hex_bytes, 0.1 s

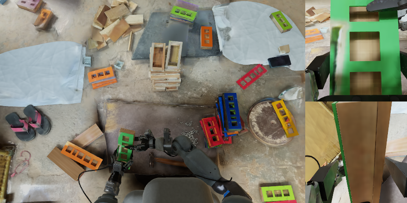R -147 1287 268, -98 20 7, 19 65 74, 68. L -163 1322 243, 24 19 95, 97 -2 -24, 81. Camera 1513, -1 93 37, 100 1 0

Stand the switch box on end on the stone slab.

7F88038068027F47F5B838008008008008008009A7
